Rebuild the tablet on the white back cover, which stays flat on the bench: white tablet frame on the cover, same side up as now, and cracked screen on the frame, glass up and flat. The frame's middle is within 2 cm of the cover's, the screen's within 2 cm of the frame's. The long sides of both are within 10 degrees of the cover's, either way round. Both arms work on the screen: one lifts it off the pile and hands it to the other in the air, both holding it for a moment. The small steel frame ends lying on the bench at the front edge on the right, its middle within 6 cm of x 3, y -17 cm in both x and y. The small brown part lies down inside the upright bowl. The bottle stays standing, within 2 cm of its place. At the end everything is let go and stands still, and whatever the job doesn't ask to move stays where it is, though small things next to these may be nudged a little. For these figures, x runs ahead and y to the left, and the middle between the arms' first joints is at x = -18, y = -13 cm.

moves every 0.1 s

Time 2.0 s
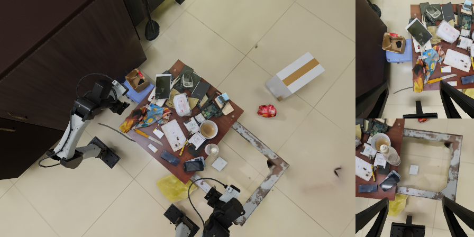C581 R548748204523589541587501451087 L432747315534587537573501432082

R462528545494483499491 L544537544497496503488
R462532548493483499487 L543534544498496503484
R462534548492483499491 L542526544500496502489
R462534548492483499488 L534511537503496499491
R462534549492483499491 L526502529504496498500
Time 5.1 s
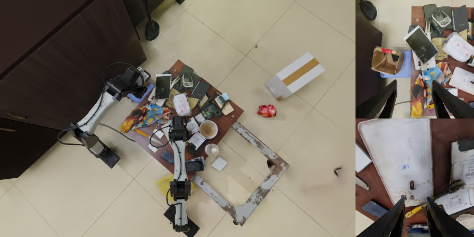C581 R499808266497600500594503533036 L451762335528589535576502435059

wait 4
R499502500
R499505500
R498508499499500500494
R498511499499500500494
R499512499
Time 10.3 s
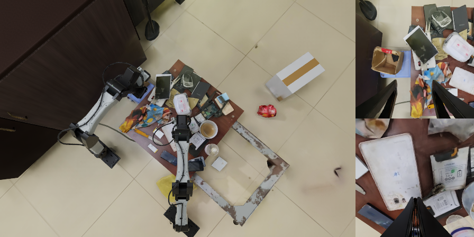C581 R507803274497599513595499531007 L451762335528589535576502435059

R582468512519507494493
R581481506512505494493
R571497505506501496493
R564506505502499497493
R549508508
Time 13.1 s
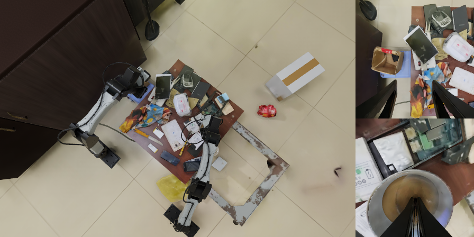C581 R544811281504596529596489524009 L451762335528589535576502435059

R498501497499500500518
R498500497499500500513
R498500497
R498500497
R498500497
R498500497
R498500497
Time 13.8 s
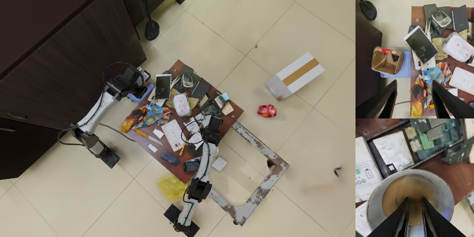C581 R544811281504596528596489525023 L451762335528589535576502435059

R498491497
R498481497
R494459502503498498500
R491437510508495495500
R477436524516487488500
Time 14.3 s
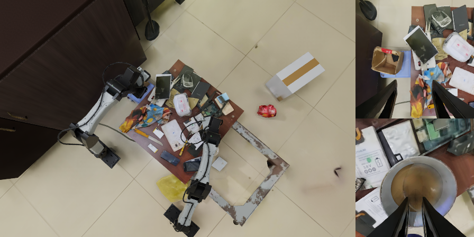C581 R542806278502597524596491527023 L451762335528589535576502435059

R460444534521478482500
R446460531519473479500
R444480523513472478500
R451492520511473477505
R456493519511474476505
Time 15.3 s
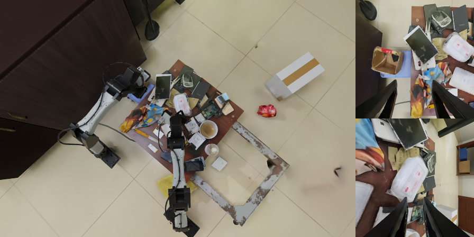C581 R500791303507566574538429560027 L451762335528589535576502435059

R451487523514473474500
R458506528513478479500
R466531530510483483500
R481560530503491491500
R491568529500497497500
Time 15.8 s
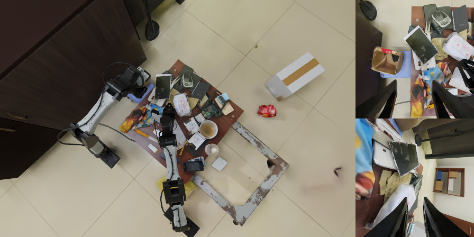C581 R487796314500552586508415551027 L451762335528589535576502435059

R495550528502500501500
R496530528505501502500
R497513523505501502500
R497506518504500502500
R498503513503500502500
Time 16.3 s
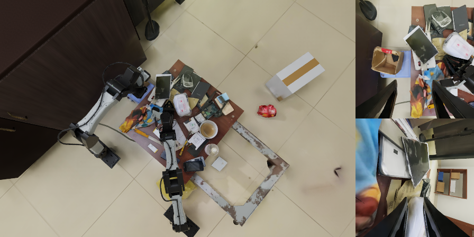C581 R485808321500550586508414550027 L451762335528589535576502435059

R497502510502500502500
R498504507
R498505506
R498507506
R498507506
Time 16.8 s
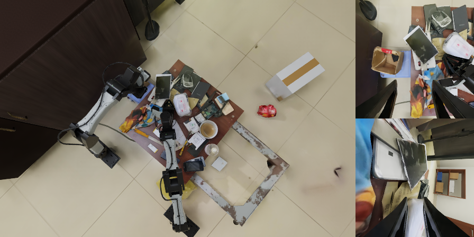C581 R485807322500549587508413549027 L451762335528589535576502435059

R499506504
R499504502
hold
R499497502
R500498501
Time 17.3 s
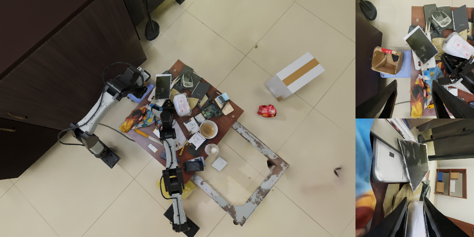C581 R485808323499549587509413549027 L451762335528589535576502435059

hold
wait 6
R500502501
R500503502
R499505506
R498504509
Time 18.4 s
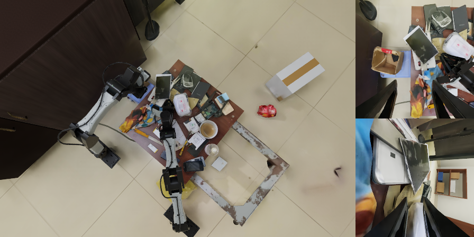C581 R485810324499549587509413549027 L451762335528589535576502435059

R499504511
R499504512
R499503513
R500503513
R500502512
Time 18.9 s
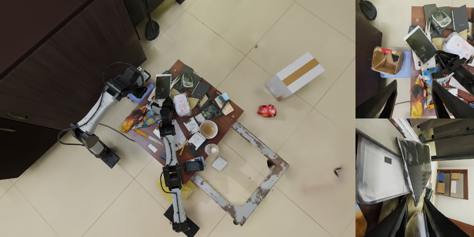C581 R484813329499549587509413549027 L451762335528589535576502435059

R501502512
R502501510
R503500508
R503498504500501500496
R504497502
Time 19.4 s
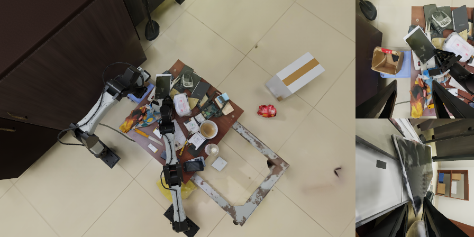C581 R483815332499549587509413549025 L451762335528589535576502435059

R504496502
R504497502
R504497501
R503498501
R503498500500501499488
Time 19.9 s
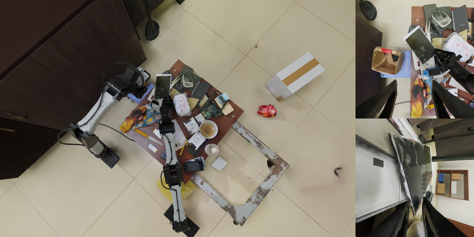C581 R483814332499549587509413549022 L451762335528589536576502435059

R503497500500501499488
R503495500502500499489
R501494499504499498493
R502493498507499497489
R502497494507499495492
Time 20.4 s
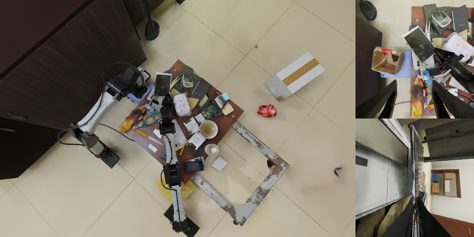C581 R484810334499539592509408539005 L451762335528589536576502435059

R501497492506499495494
R501503490504499494500
R500500491505498493500
R500493492506498492500
R500486493507499493498
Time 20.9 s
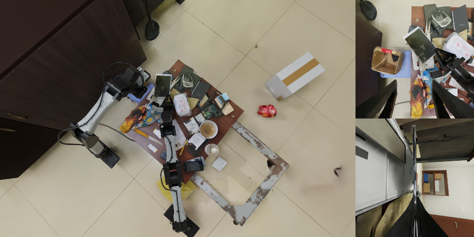C581 R484810333499527596504404527003 L451762335528589536576502435059

R500479494509500495498
R499471494509500496498
R499466494509500497498
R499469495506500497498
R499471496505501497498
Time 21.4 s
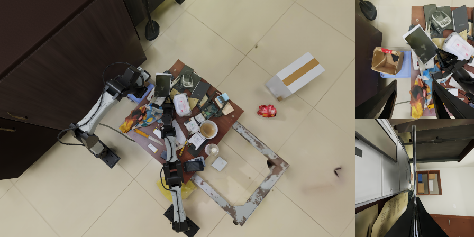C581 R484808333498518598502402518003 L451762335528589536576502435059

R499472497504501498498
R499472497504501498498
R499473497503501498498
R499473497503501498498
R498473498504500499498
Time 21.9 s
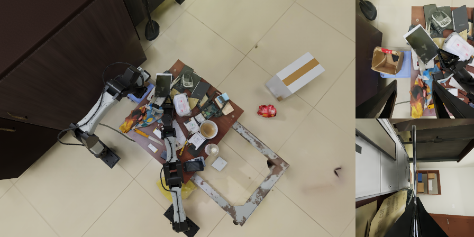C581 R485806332500518598500402518003 L451762335528589536576502435059

R498476500504500500498
R498482500
R499493500
hold
R500505500
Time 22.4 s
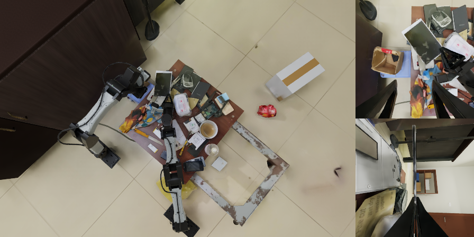C581 R485800332500514599500401514003 L451762335528589536576502435059

R500504500
R500504500
R499504500
R499504500
R500503500
R500503500
R499503500
R500503500
R500503500
R500503500
R500503500
R500503500
R499503500
R499497499
R499492499501500500498
R500474498503500500498
R500456497506500500498
R511438489508500500498
R522423482510500500498
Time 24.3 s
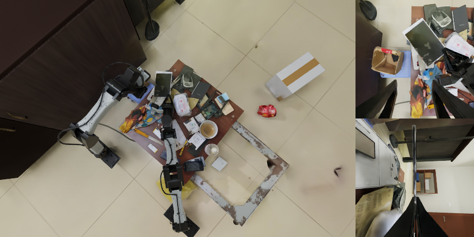C581 R485795330500514599501401514003 L451762335528589536576502435059

R536423473509499499498
R551433468507500499498
R560447464504500499498
R559457462
R555464460502498499498
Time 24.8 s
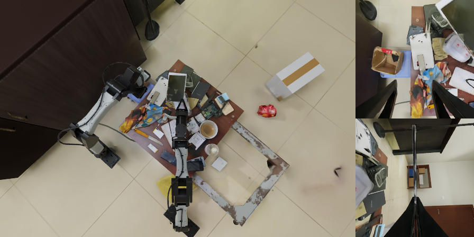C581 R508773316503508600502400508003 L451762335528589536576502435059

R551464459503497499498
R551468457503496498498
R552473456502496498498
R553479455502496498498
R552483455502495498498
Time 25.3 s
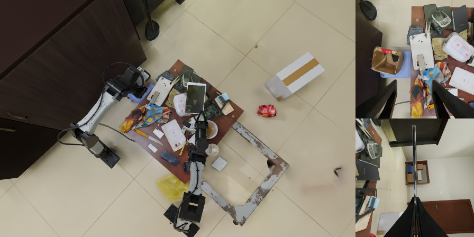C581 R533764298504507600502400506003 L451762335528589536576502435059

R550486456501495499498
R547488457501495499498
R534488465502495498498
R522489474502494498498
R506492486501494499498
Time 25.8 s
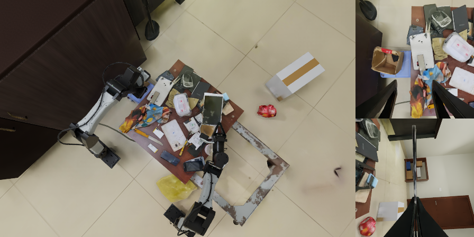C581 R553762284504506600502400506003 L451762335528589536576502435059

R497494493501495499498
R495494496501496499498
R497494496
R498494496
R499494496
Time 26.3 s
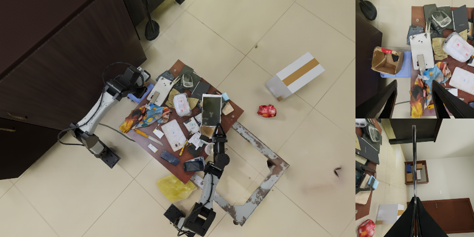C581 R551761283500506600502400506003 L451762335528589536576502435059

R500495497
R501496498
R501499499
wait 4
L503508500497499501500
L505516500495497502500
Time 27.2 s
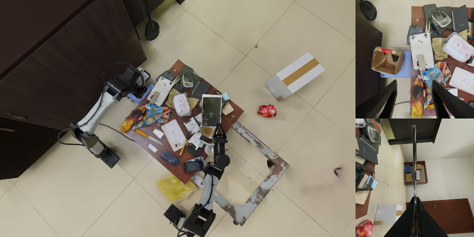C581 R551760283499505600501400505003 L451763335528589535576502436059

L512535499488494504495
L517553499482491506495
L522565500478488507493
L524566502478486506495
L524561506481489505500
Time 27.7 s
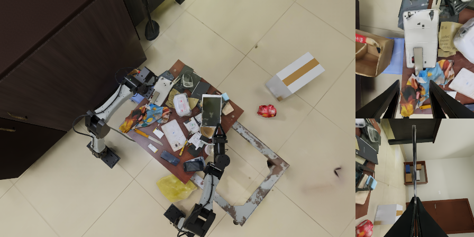C581 R551760283499505600501400505003 L457787334514598513583496444050

L522557508483492505500
L517543508487495504500
L514531507491497502500
L510513505496498500500
L508503504
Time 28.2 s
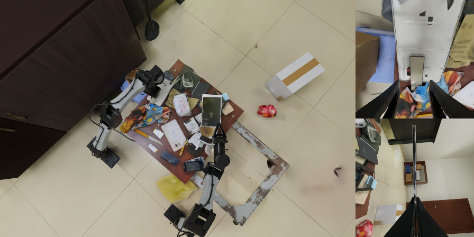C581 R551760283499505600501400505003 L462803337507600500586494449050

L506499502
L505500501
L505501501
L505501501
L504502501
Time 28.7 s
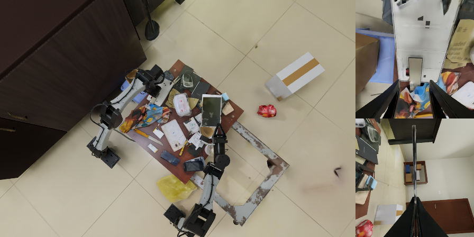C581 R551760283499505600501400505003 L463802338508600500586493449050

L502504500
L501503500
hold
hold
hold
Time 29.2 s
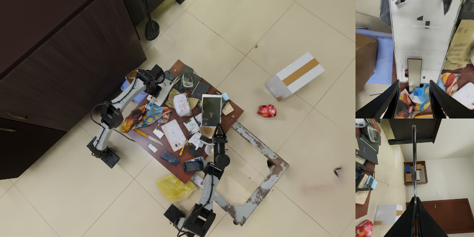C581 R551760283499505600501400505003 L463803338508600499586492450050

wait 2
L500502499
L500505499
L500508498
L499511497499501500500
L499512496
L498513494498501501495
L498513495499501501495
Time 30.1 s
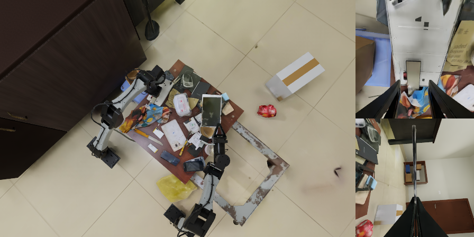C581 R551760283499505600501400505003 L464804338509600500586492449046

L497512495
L497512495
L497512496
L497512496
L497512495
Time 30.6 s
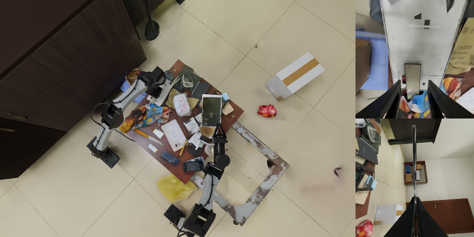C581 R551760283499505600501400505003 L464807337509600500586492449045

L497512496
L497513495
L496513496
L496514495
L496514495
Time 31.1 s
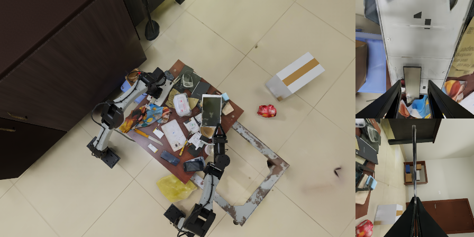C581 R551760283499505600501400505003 L465810337510600500586492449045

L496515495
L496515495
L496515495
L496515495
L496515495498500502500
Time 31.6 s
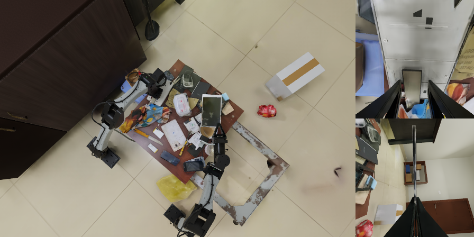C581 R551760283499505600501400505003 L465812337510600500585492449045

L496513495498500502500
L495512495498500502500
L495510495
L495510495
L495510495
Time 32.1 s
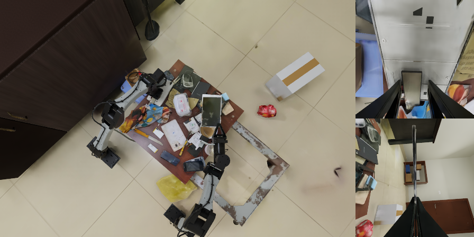C581 R551760283499505600501400505003 L465813337510600500585492449045

L495510495
L500500500500500500500
hold
hold
hold
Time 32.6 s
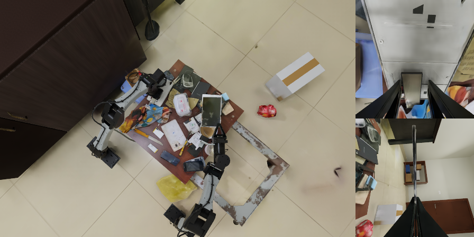C581 R551760283499505600501400505003 L465813337510600500585492449045

L500500500500500500469
L500500500500500500469
L499500500500500500485
L499500501500500500485
L499501500500500500486
hold
L499500500
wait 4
L501499502
L502498503
L506497510
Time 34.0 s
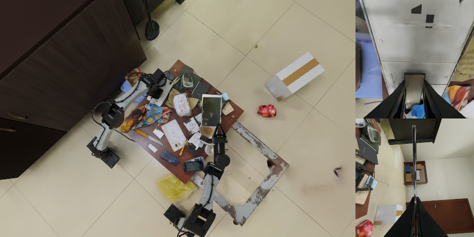C581 R551760283499505600501400505003 L465813337510600499585491449030

L510495517
L515491524502500500490
L517487527503500500490
L513469523508500500490
L509453516513501500490
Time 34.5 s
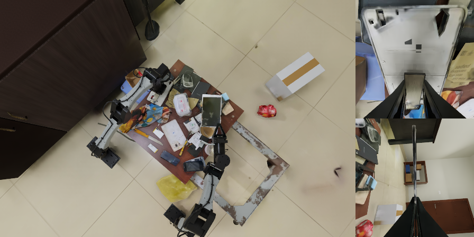C581 R551760283499505600501400505003 L470809343508600499586493449030

L506446491513509502490
L508450470510516503490
L508460442507526503490
L511462432507533498490
L507465426506536496490
